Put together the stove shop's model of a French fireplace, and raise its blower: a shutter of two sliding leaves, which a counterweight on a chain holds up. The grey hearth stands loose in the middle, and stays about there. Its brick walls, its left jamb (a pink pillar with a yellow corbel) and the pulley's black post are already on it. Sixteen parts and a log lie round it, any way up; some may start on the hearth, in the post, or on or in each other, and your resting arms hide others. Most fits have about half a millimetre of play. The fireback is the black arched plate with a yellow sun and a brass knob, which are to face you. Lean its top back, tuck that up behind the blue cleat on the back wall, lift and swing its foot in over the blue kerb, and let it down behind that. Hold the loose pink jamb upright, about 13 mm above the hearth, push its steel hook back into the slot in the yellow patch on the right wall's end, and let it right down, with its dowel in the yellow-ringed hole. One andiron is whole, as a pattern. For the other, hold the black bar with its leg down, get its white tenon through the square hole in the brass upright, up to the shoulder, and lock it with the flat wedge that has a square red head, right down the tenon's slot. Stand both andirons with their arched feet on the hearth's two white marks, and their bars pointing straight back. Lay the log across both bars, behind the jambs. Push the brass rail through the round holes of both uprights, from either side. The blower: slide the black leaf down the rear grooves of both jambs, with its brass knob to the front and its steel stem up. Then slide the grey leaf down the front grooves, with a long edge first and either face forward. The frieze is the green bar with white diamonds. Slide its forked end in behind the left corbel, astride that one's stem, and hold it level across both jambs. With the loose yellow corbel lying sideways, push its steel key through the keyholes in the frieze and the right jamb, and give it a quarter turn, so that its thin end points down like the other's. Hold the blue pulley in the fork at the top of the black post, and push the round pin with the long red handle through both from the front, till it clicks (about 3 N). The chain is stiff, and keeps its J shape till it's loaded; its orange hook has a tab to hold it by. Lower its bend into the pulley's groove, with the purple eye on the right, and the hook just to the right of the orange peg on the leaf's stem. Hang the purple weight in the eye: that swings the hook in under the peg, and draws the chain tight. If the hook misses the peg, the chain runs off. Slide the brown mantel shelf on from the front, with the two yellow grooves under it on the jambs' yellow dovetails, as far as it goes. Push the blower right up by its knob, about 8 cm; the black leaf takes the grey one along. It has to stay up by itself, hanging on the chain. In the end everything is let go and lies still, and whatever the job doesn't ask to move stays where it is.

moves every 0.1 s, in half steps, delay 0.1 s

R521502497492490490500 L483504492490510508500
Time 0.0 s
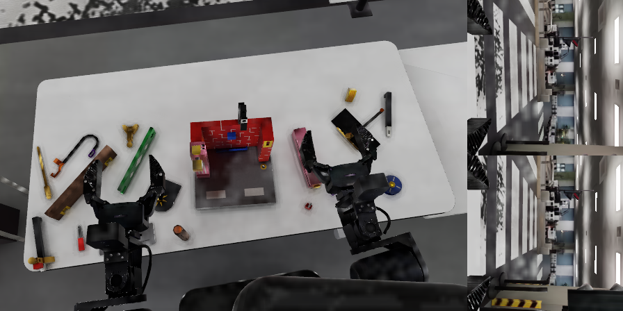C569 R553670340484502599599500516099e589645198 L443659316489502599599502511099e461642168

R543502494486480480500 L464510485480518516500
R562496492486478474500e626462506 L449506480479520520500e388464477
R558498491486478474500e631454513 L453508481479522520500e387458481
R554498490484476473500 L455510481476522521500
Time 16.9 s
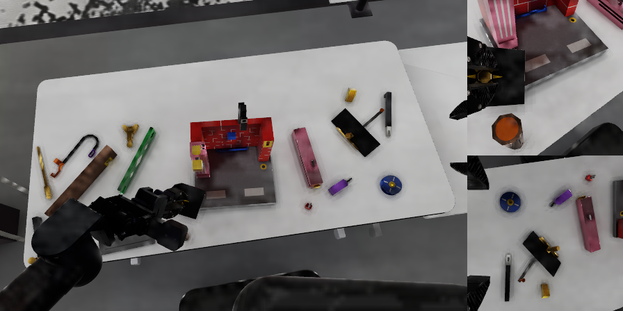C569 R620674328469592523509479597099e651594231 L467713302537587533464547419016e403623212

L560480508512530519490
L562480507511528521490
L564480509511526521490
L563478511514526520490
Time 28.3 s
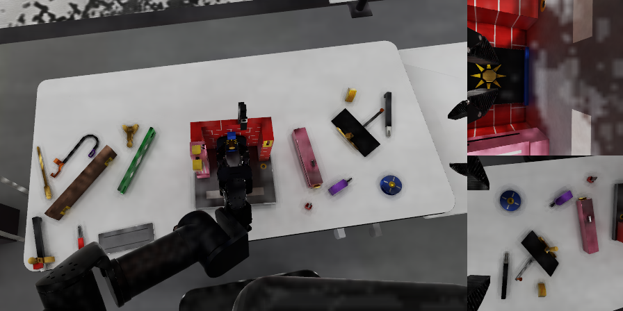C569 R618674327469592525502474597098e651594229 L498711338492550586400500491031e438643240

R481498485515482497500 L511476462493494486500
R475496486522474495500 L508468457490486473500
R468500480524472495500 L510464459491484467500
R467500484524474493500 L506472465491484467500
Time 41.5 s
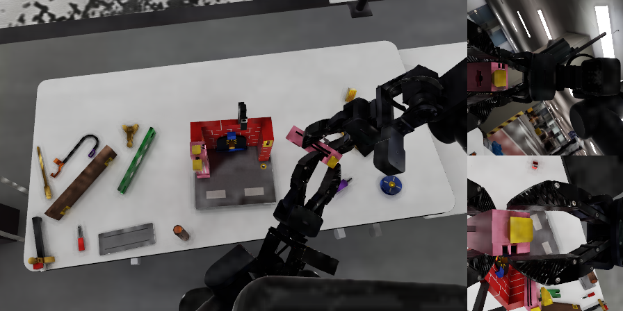C569 R542673324443582495420446526036e626626264 L548660313544476587580554474046e458654205

L509494513e496500526
L507494512e491500529
L505494503502502500460
L502498499502502500460
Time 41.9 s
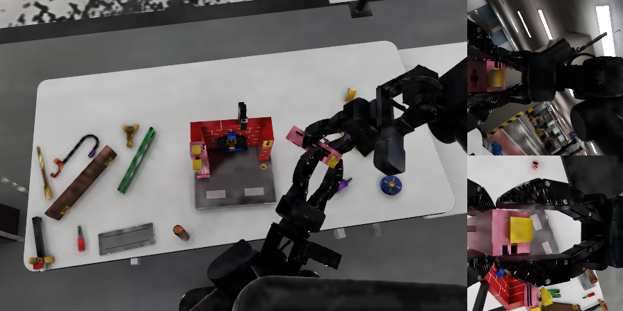C569 R542673324443582495420446526036e626626264 L549660316544476587580554474042e457654209

L500500498500502500463
L502500500500500500465
L502500500500500500465
L500500500500500500465
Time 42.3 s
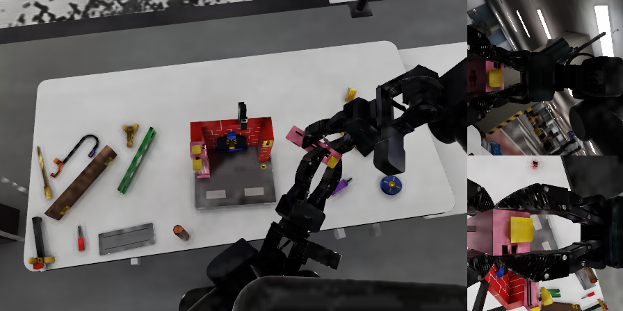C569 R542673324443582495420446526036e626626264 L549659316544475586580554474036e457654209

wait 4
R500500500500500500514
R500500500500500500508
R500500500500500500506
hold
hold
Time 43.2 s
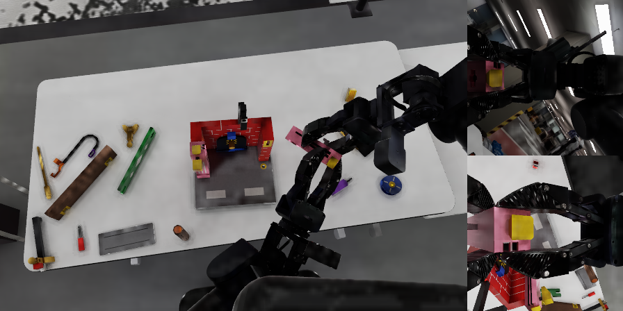C569 R542673324443582495420446526043e626625264 L549660316544476586580554474036e457654209

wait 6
R518478500
R534454502
R532460506
R534466504495512505500
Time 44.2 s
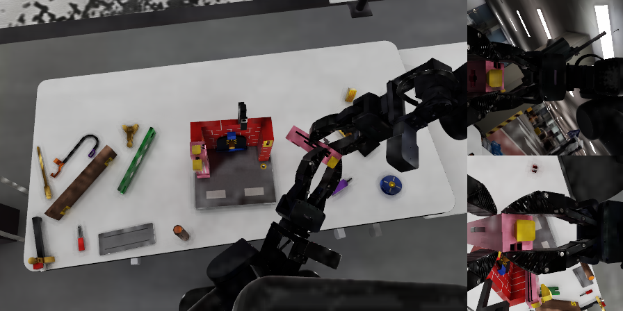C569 R546668324443582495420446526043e629622263 L549660316544475586580554474036e457654209

R546462499485524511500 Le488498518
R553466501483530512500 L498516501497496485490e506500526
R547476495483530512500 L498532501497492470490
R540486489483530512500 L495548503494490466490
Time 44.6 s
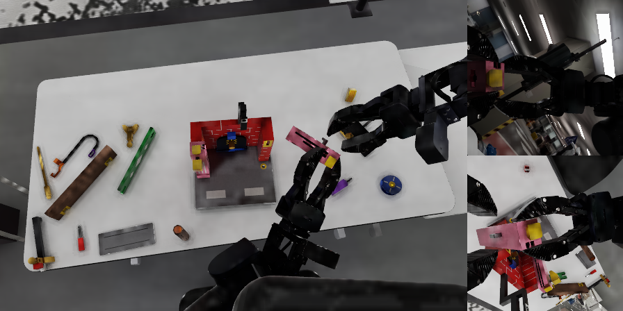C569 R554661324435576497431443544043e637616257 L548660316540472587585546476036e458654212

R534490488483530512500 L494552507491490467490
R529496482481528512500 L491546512489492469490
R525498481481528512500 L488542514489494469490e545492552
R519502480481530512500 L480536516484492472490e525494535
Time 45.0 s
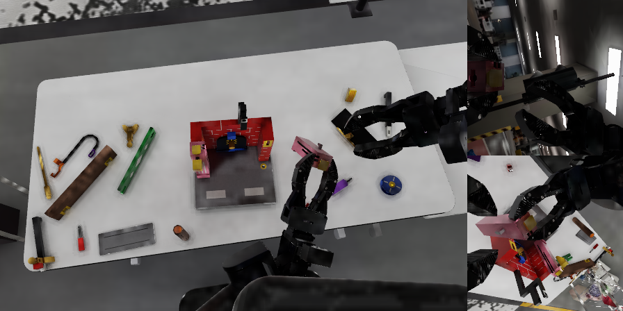C569 R560658321428569502449444565043e643611247 L546669317525469592596521480036e468654216

R518504478483530512500 L482528516479494476490
R513504479482530514500 L475522510472490479490
R511502480482530514500 L468518507469488484490
R507502481482530514500 L460514505467486490490e457506467
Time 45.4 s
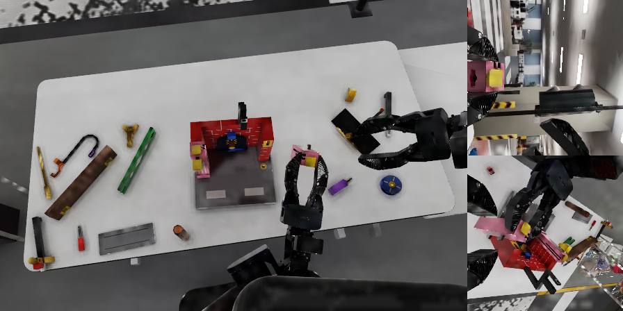C569 R563658318423563510470450581043e644612235 L541675320515482597599501485036e470654217

R507502481482530514500 L454510503466484494490e452502476
R504502483482528514500 L458504502467486498490
R504502483483530512500 L454506501467486500490
R502504482483530512500 L445510507468484505490
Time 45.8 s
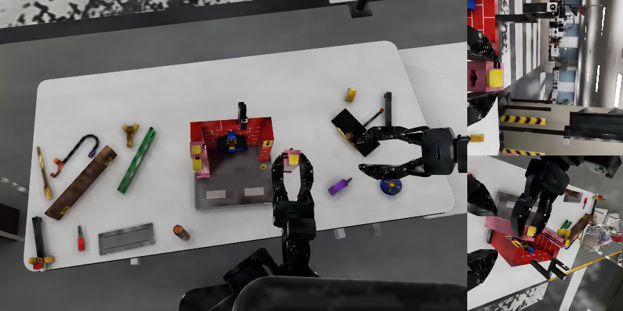C569 R564659314420556519494460591043e642615222 L531678321503506600600496497036e463654211

R501506480482530514500 L444512511468484507490
R501510480482530514500 L463518526479490503490e486498525
R499512477482530514500 L478526540489494502490e492498543
R499518469482528514500 L489520530
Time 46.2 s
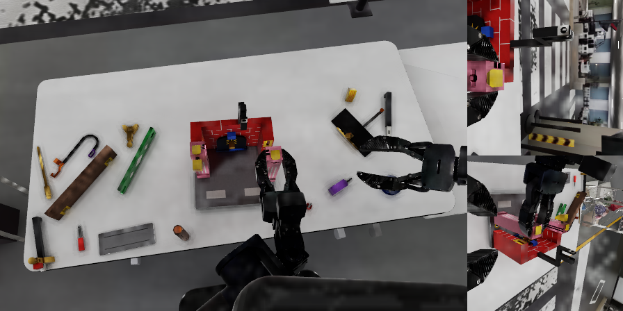C569 R564661311420552530518473595043e637617209 L522682325493525597600499507036e460654210

R498524465482528514500 L498506510
R497530460483528512500 L504502499
R495530460485524511500 L504504499e487498520
R496526464487518509500 L504502499e484498523
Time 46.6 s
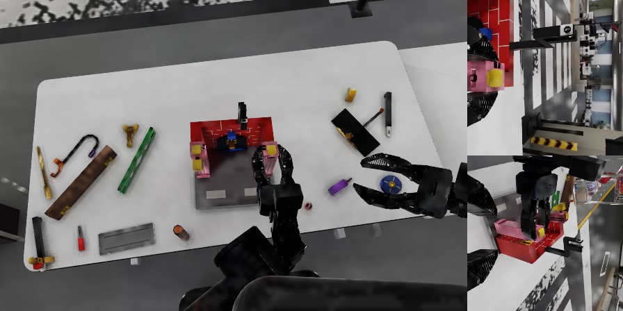C569 R564666304422548540539486591043e631618197 L521683327492526596600500509036e459654214

R496522472490514508500
R497518479492512506500
R498514483495508505500
R497510485495506503500
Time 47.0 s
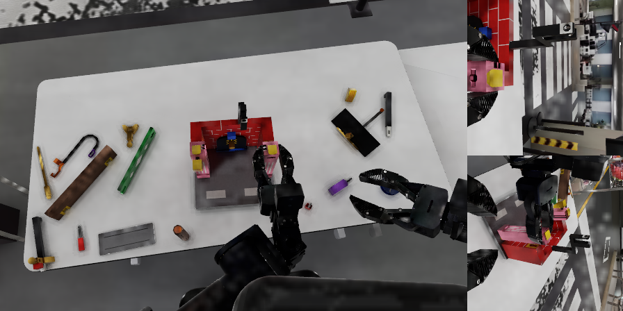C569 R563670299424547545548494587043e626617189 L521683328492526596600500508036e458654216

R499510487497506503500 Le485496521
R499510487497508503500 Le484496523
R499510487495508503500
R498508489495506503500
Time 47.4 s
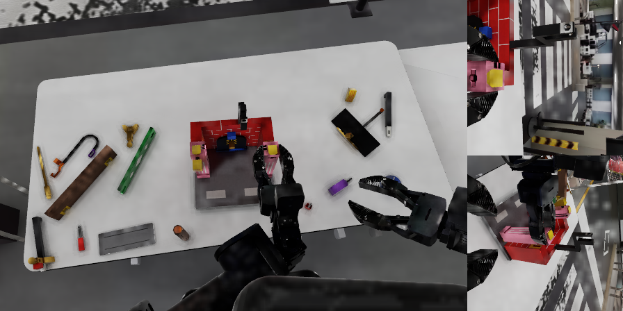C569 R563672297425547548553498585043e624616186 L521683328492526596600500508036e456653218

R499506494
hold
hold
hold
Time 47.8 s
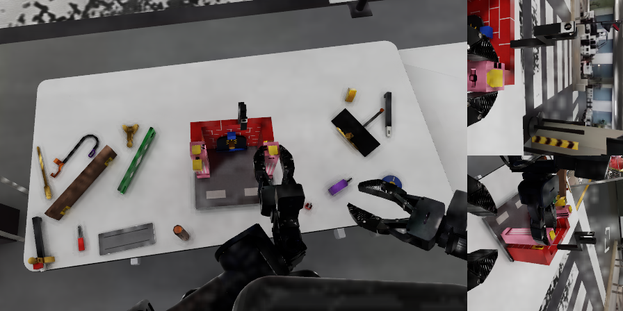C569 R563673295426547548554500584043e623615184 L521683327492526596600500508036e456653219

hold
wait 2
L497504505
L495506511
L498504510
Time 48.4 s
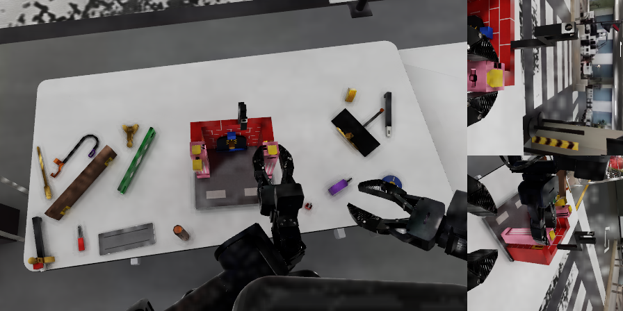C569 R563673295426547548555500584043e623615184 L521684328492526596600500508036e456653219

L499500506
L503498503e494498509
L501498502e494498509
L501496502
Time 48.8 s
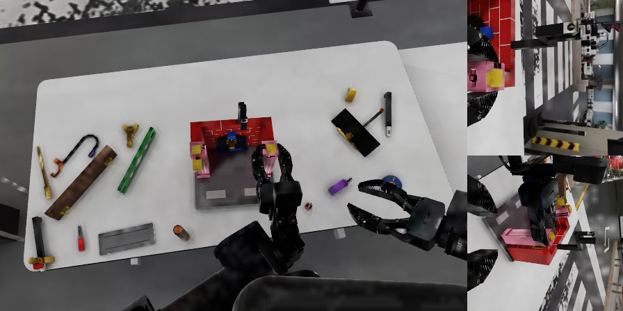C569 R563673295426547548555500584043e623615184 L520684329492526596600500508036e456653220

L499500504
L500500508
L499500512
L501500515
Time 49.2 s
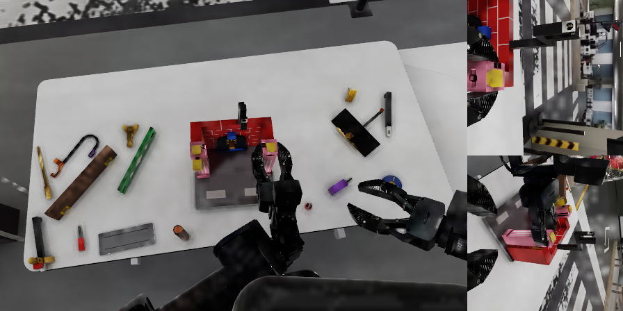C569 R563673295426547548555500584043e623615184 L520684330492526596600501508036e456653221

L499498514
L499498514e492494525
L500498510e491494520
L501496506
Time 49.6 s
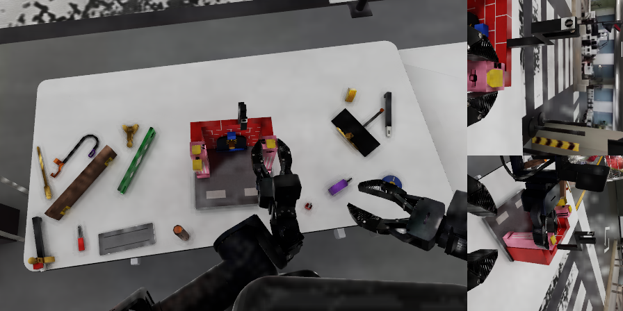C569 R563673295426547548555500584043e623615184 L520684332492526596600500508036e456653223

hold
hold
L500506500500500498490
L500510500
L500514500
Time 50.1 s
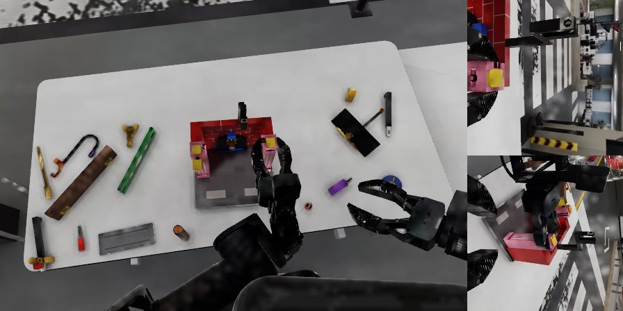C569 R563673295426547548555500584043e623615184 L520685333492526596600500508036e455652224

L500514500
L500514500e495498511
L500514498e495496513
L502508500
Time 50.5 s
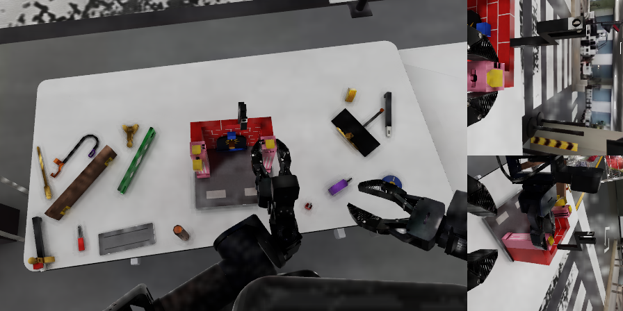C569 R563673295426547548555500584043e623615184 L520687333492526596600499508036e456652225

L500504500
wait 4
L500500500
hold
hold
